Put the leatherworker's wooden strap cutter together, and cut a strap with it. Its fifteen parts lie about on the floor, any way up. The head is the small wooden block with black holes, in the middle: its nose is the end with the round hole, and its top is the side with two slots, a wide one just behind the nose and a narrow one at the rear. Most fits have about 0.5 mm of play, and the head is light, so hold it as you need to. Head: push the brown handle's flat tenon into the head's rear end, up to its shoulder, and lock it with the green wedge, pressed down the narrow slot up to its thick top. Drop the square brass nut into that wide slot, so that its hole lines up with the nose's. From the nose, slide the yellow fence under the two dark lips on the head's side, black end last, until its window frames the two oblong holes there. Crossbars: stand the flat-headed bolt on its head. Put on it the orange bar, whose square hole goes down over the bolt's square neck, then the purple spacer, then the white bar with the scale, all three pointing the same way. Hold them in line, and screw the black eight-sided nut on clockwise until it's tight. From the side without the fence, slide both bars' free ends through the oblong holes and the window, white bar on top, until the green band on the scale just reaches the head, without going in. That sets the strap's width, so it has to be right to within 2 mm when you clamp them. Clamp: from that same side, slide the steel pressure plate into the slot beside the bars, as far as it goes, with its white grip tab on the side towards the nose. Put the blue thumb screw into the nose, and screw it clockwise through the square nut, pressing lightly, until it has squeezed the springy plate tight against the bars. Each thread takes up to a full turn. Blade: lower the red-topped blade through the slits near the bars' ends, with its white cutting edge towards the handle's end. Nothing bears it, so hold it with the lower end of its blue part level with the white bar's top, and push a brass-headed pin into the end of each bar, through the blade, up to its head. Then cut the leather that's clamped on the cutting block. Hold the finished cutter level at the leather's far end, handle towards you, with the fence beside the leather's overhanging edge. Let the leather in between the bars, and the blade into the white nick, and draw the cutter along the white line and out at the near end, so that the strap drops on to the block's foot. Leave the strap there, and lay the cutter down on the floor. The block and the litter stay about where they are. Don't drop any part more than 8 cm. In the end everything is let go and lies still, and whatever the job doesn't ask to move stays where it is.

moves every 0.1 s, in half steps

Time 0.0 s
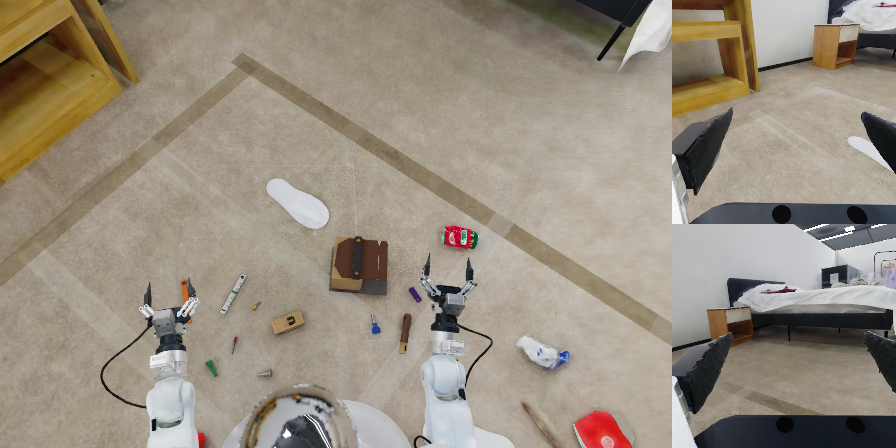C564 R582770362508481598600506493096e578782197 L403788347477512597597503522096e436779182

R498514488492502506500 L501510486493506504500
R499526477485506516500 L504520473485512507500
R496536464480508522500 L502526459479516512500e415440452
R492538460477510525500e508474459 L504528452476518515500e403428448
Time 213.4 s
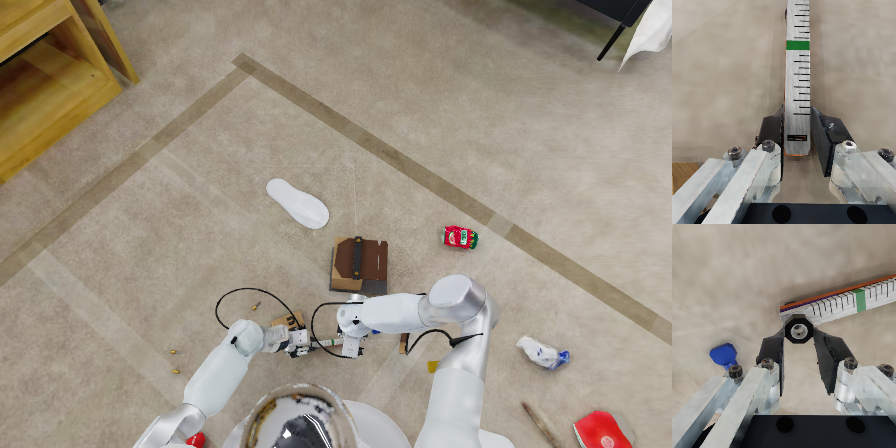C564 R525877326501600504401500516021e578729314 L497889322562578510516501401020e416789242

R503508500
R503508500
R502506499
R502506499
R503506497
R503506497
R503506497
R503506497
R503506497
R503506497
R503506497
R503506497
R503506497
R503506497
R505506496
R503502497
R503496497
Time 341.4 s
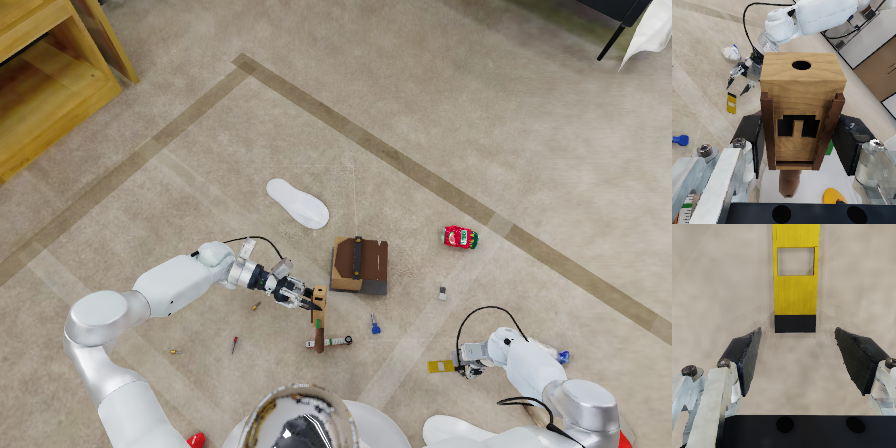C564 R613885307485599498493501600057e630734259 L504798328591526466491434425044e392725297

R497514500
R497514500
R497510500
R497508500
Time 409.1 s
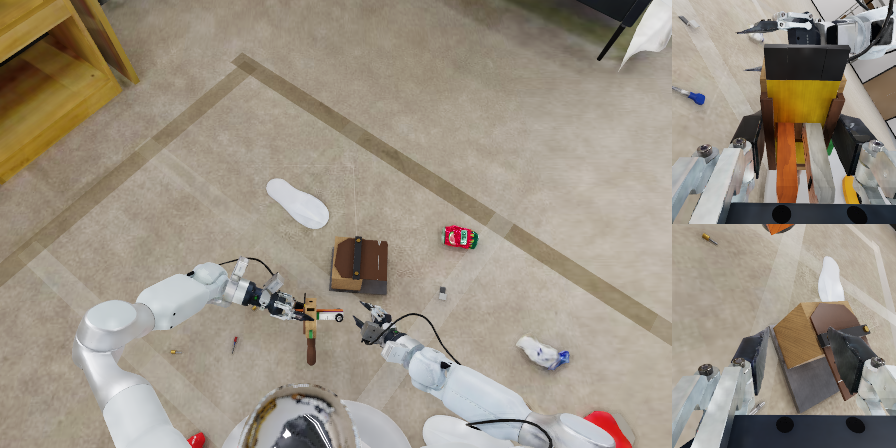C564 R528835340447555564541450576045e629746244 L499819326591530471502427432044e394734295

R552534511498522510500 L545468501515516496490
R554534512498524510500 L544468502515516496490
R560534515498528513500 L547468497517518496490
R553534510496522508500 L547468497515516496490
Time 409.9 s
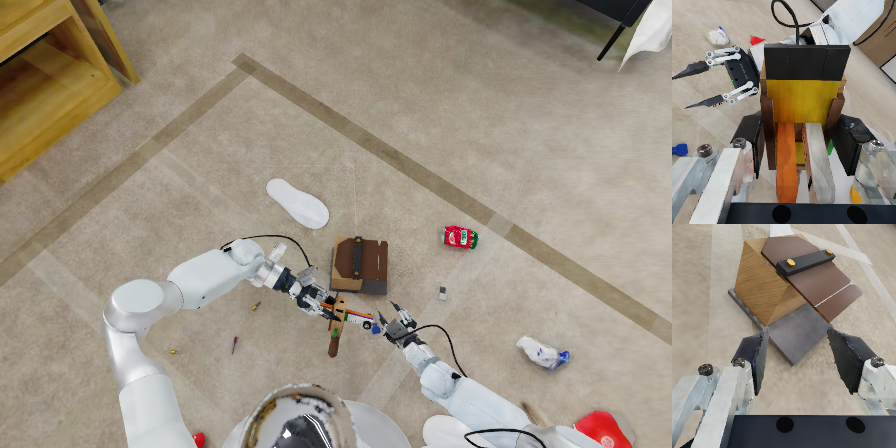C564 R549846345462550577570461560045e628750239 L516808324584532456480442421044e406730305

R557532515498526513500 L533478501512514495490
R553532513496522508500 L530480501510512497490
R552532511498522510500 L515486505506504498490
R558532516498528513500e483528480 L501496507
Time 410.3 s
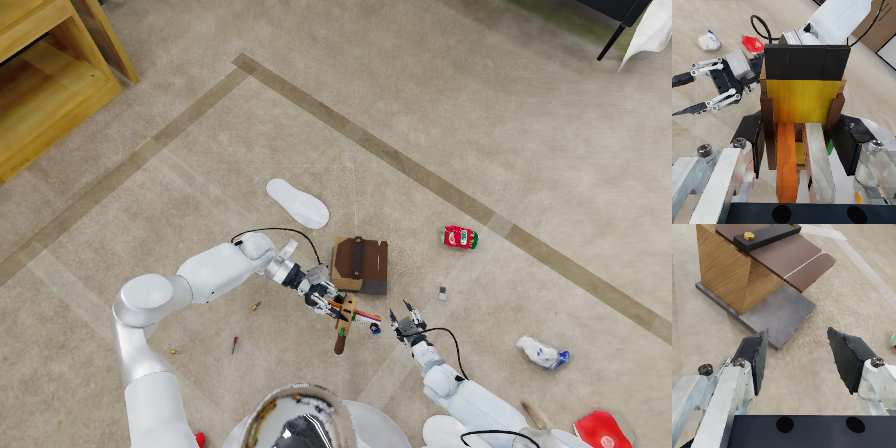C564 R561852349472548583584470546045e625753237 L521805324581533452473447419044e411729308

R553532510496524508500e484526482 L498500504
R552530511498522510500
R560532515498526513500
R553532513498522510500
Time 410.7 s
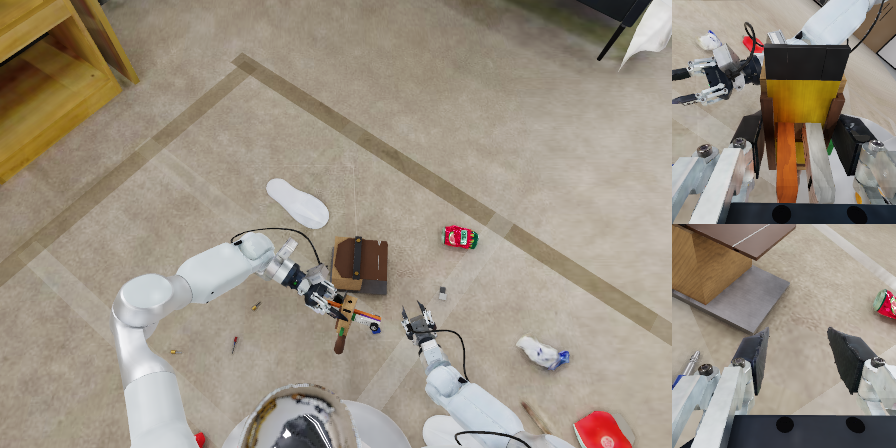C564 R572858351483548586592478531045e622758234 L521805324581533452473447419044e410729308

R550530513498522510500
R559534513498528513500
R552530511498522510500
R552530511498522510500
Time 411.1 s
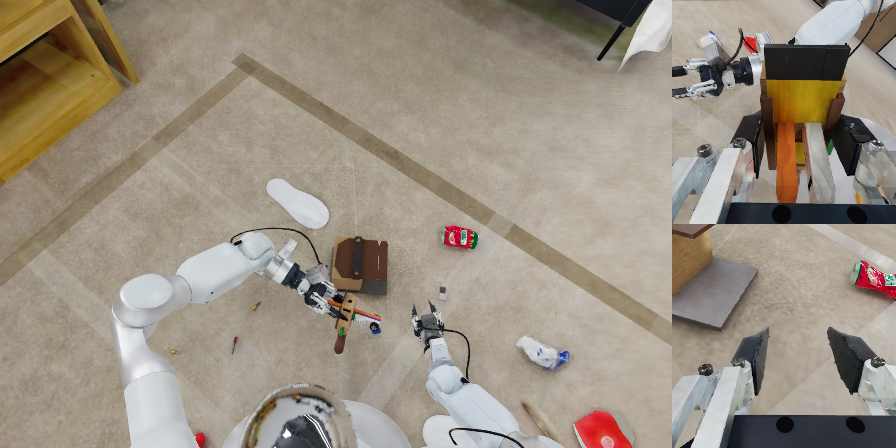C564 R582864354493549587598486515045e619762234 L521805324581533452473448419044e410729308

R560532515498526513500
R550528513498522510500
R544526512499522508500e476526494
R543524513499522508500e475528495
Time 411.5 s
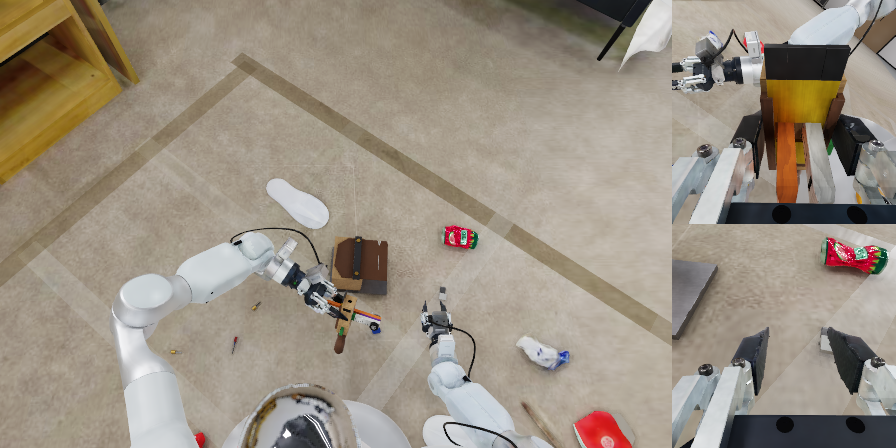C564 R593869357504549587600493499045e615767233 L521805324582533452474448419044e410729308

R541526508498518510500
R535522507498514507500
R531516508498512504500
R519510507498510504500
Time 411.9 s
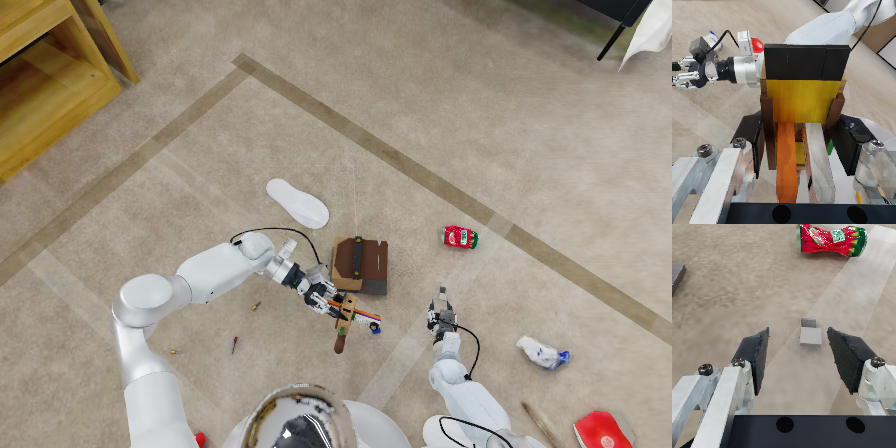C564 R599873358510551585599498489045e612770234 L521805324582533452474448419044e410729308

R517510504500508503500
R514510504500508503500
R514510504500506503500
R512506505500506503500
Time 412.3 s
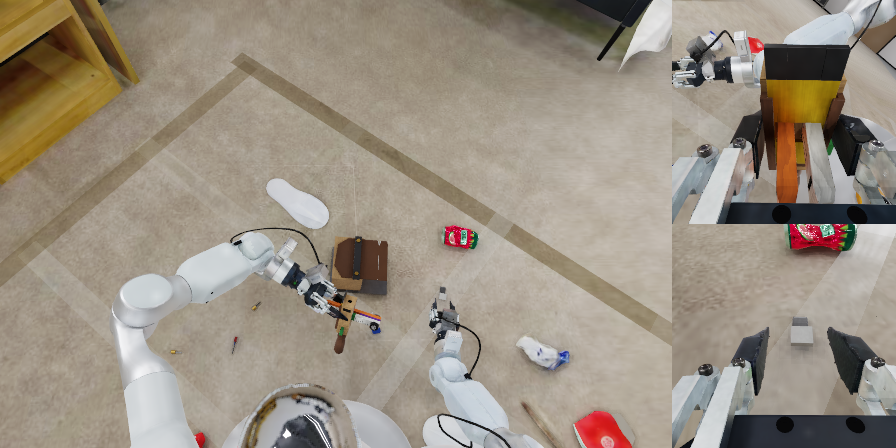C564 R602874359513551585599500485045e611771234 L521805324582533452474448419044e410729308

R514508504500506503500
R508506504
R504504502
hold
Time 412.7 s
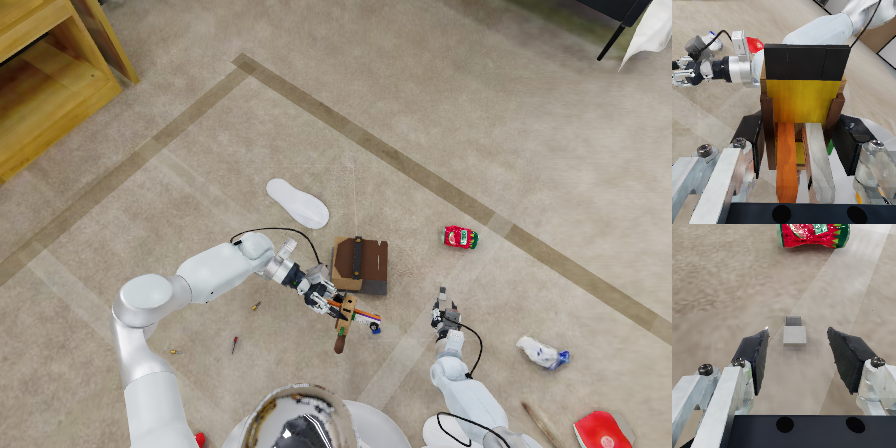C564 R604875359514551584598501483045e610772235 L521805324582533452474448419044e410729308

hold
hold
R503522513498502501500
R507542523
R505544522
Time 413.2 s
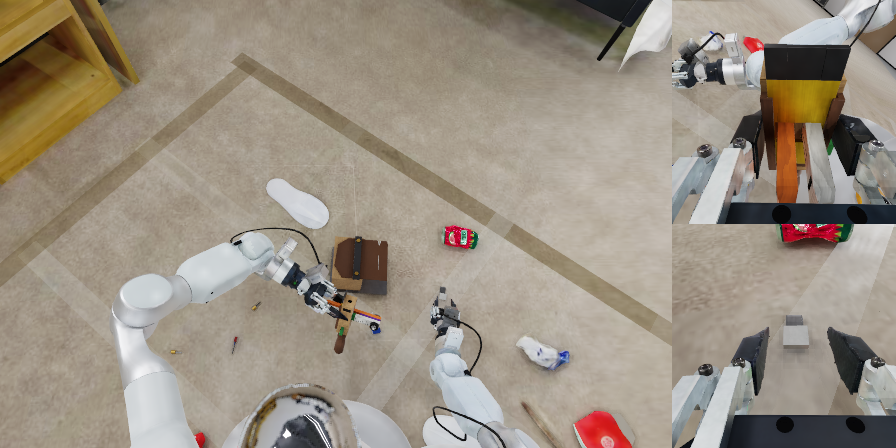C564 R604880362515552584598502482045e607775238 L521805324582533452474448419044e410729308

R504538515497502500500
R502532512
R502528512
R501518504499500498460
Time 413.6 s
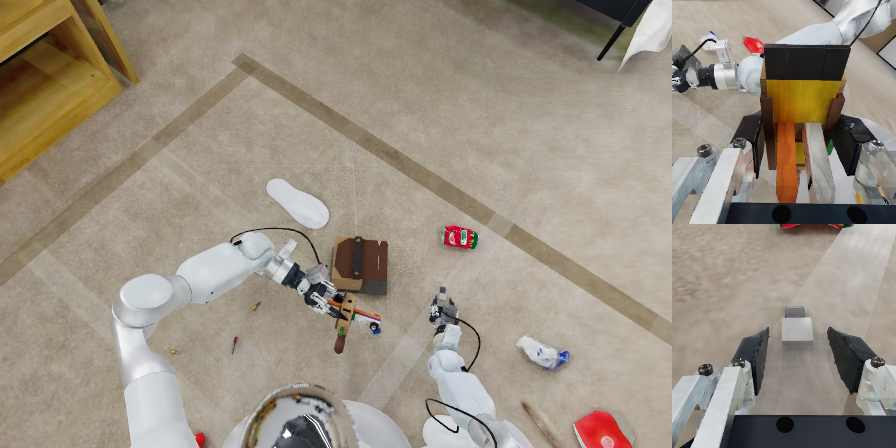C564 R605885365515553584598502481045e602778242 L521805324582533452474448419044e410729308

R500508500499500498460
R500502500500500500465
R500502500500500500477
R500502497500500500477
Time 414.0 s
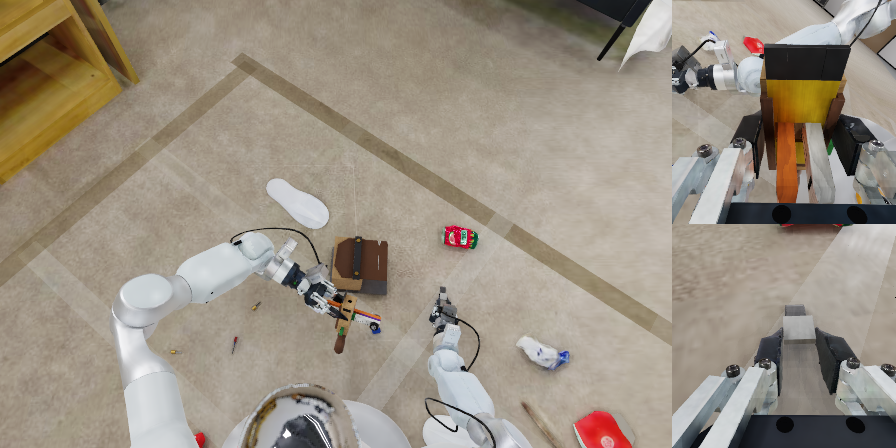C564 R605886365515553584598501481023e603777242 L521805324582533452474448419044e410729308

R500502497500500500477
R499474498
R497446497498498501490
R484414493498488504490
R470400486498478507490
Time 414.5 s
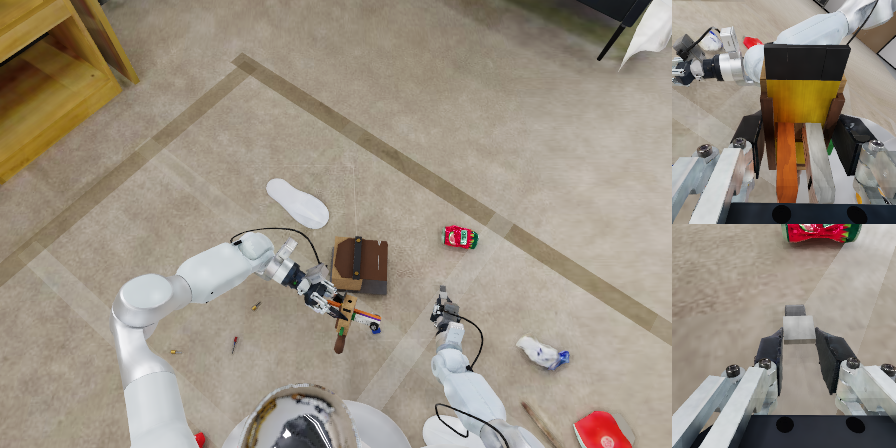C564 R602875363510555583599503486023e611771237 L521805324582533452474448419044e410729308

R454406474495470510490
R446416467495464512490e567422464
R443420464493464514490e559422471
R448422463492466512490
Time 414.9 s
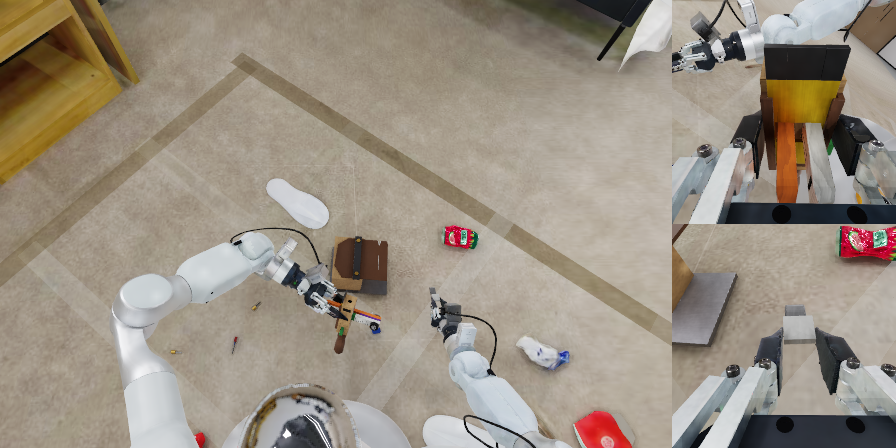C564 R590859356485559579599513510023e624756231 L521805324582533452474448419044e410729308

R445418466493464511490
R446420464495464512490
R449424465495464512490
R449426465493464511490
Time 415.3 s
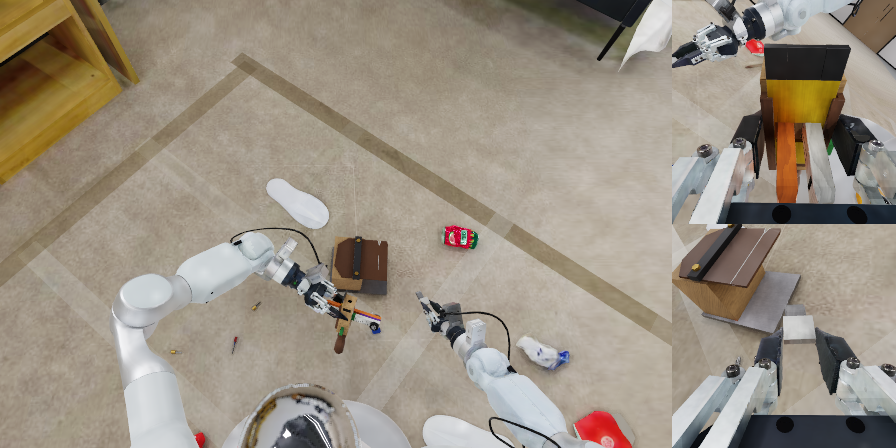C564 R579846349462559571592522531024e632742231 L521805324582533452474448419044e410729308

R447424466492464512490
R447422466492464512490
R449422467493464511490
R447422469493464511490
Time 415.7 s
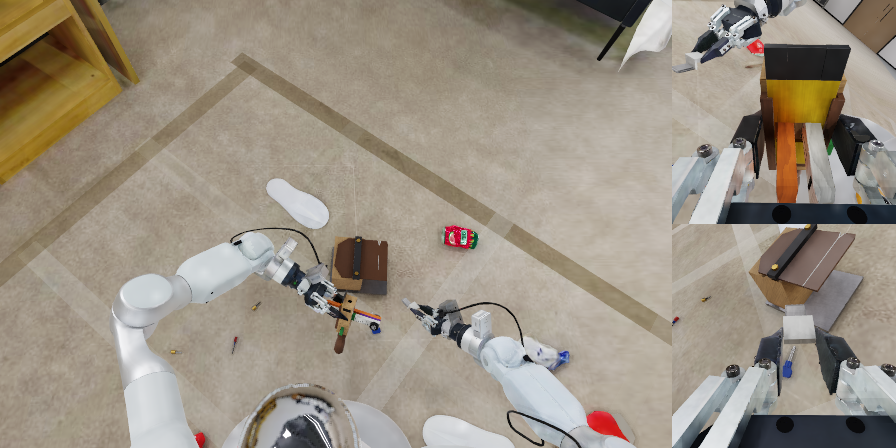C564 R566830339437559551576535554024e636729234 L521805324582533452474448419044e410729308

R446422470495466512490
R446420470495466512490
R446424467495464512490
R446422470495464512490
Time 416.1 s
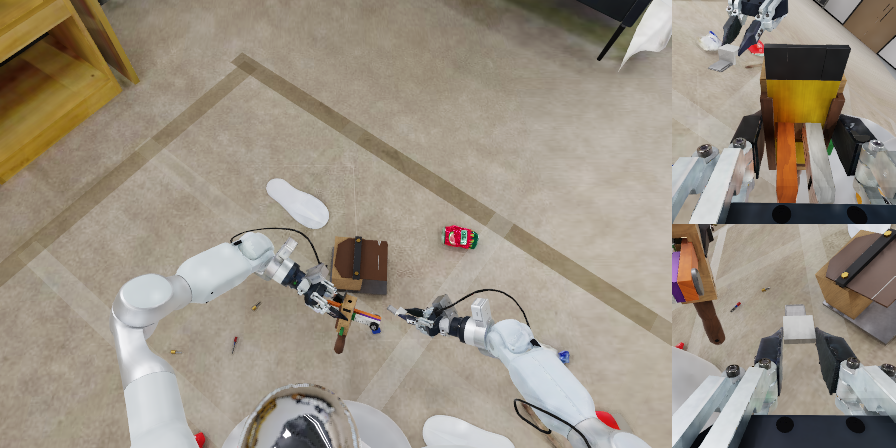C564 R556817332423555532559544568024e637725236 L521805324582533452474448419044e410729308

R447422472495466512490
R443420473496466514490
R438430477495468512490e489540518
R436436483496472511490e485548523
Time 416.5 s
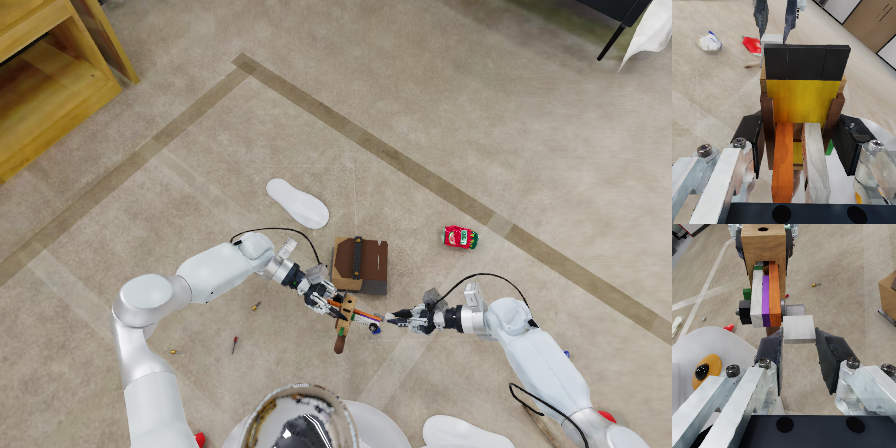C564 R544802324413550507536552577024e636730239 L521805324581532452473447419044e410729308

R448456497499484511490
R456470498501492510490 L501506507
R456474495501494510490 L504506505
R455472494501494510490 L508506504
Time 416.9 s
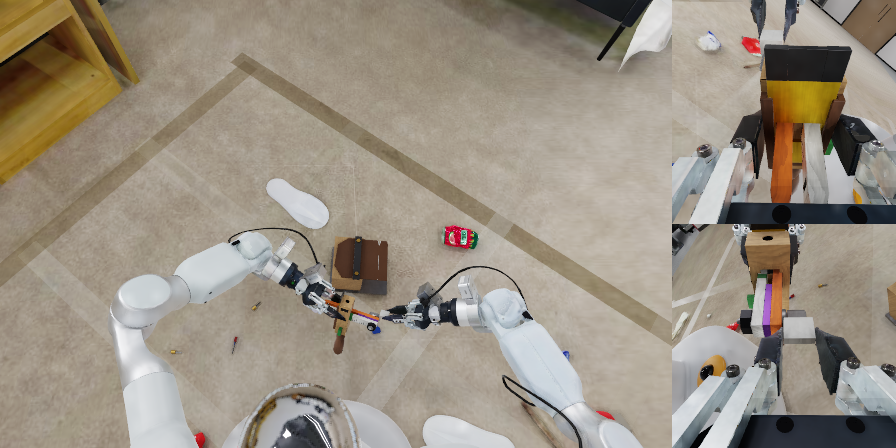C564 R541801326413550504534553578024e634734241 L519805324581532452473447419044e410729307

R454472492501494510490 L510504502
R451470489501494510490 L511502501
R448470489502492512490 L513500500
R451470486502492512490e498504513 L516498500
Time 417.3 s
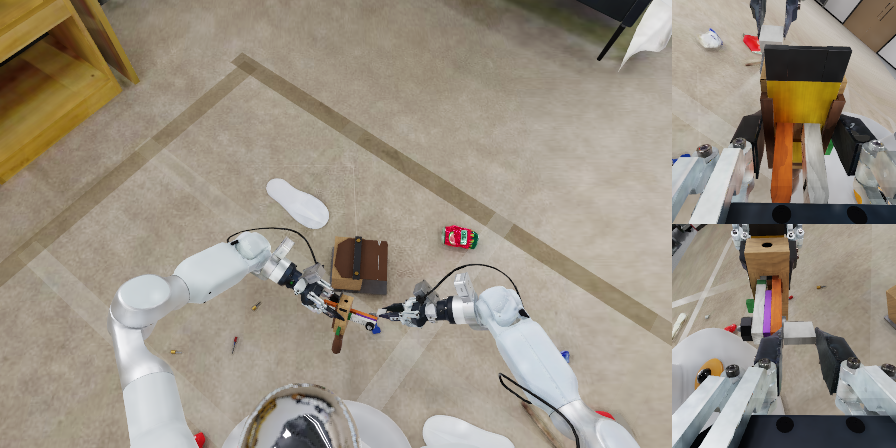C564 R540801327414550504534552578024e634736242 L519806324581533452474447419044e409729307

R457470484500492513490e501498510 L517496499
R465472480501492510490 L518494500
R469476479499494508490 L518494503
R472478479499494508490 L518494503
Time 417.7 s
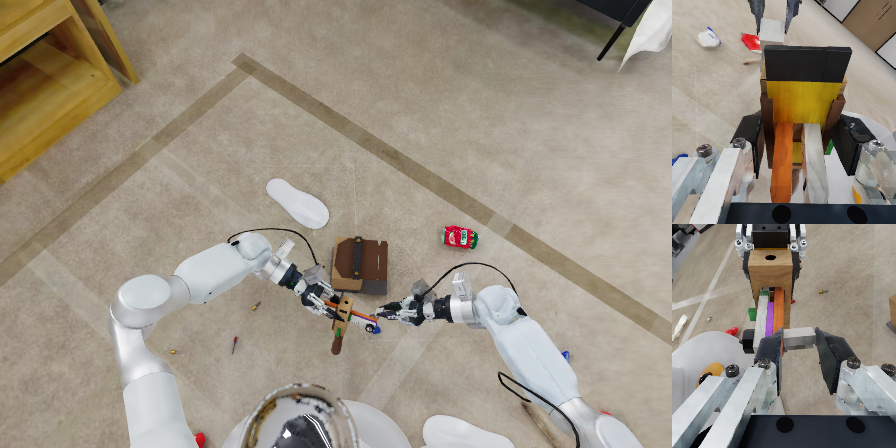C564 R538800328413549504533552579024e634735243 L519806323581533451473447420044e410729307

R472480479499494508490 L517496504
R472482479498494507490 L515496505
R475484479498494507490 L515496508
R476484481498494507490 L513496510
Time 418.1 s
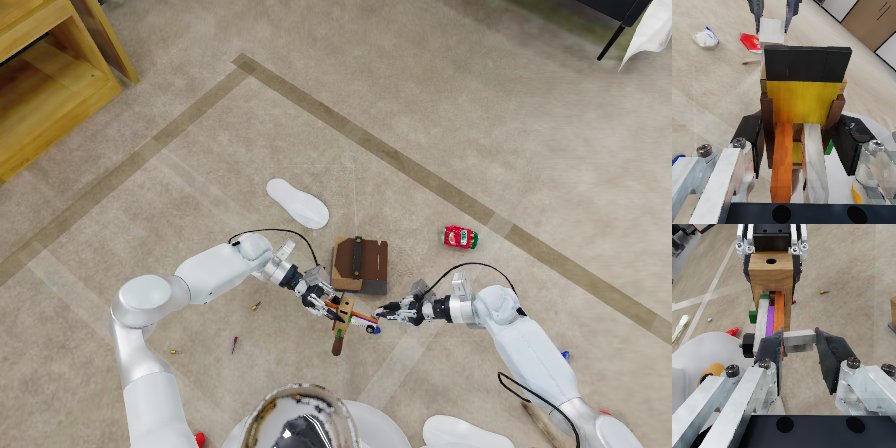C564 R537799328413548504533552579024e634735244 L519806323581533451473447420044e410729307

R476484481498494507490 L513496510
R476484481498494507490 L513496510
R476484481498494507490 L512496511
R476484481498494507490 L512496511
R476484481498494507490 L512496511
R475486479498494507490 L512496511
R475486479498494507490 L512496511
R476486481498494507490 L512496511
R476486481498494507490 L512496511
R480490486498494507490 L512496511
R485494492498494507490 L512496511
R489490499498494507490 L512496511
R491486505498496507490 L511494509
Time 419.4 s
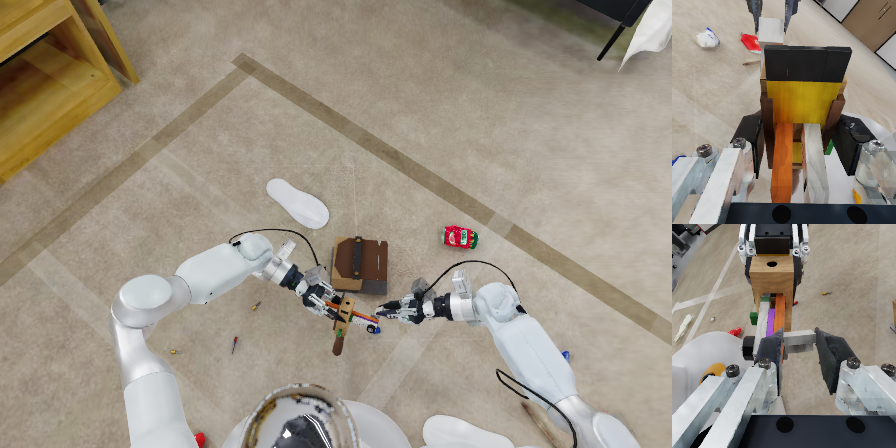C564 R537799329412547503531553579024e633736245 L520806323581533451473447420044e410729307

R492474509 L511494509
R495466510 L508498506
R494460508e505482512 L504500505
R490456506e506478510 L498504504
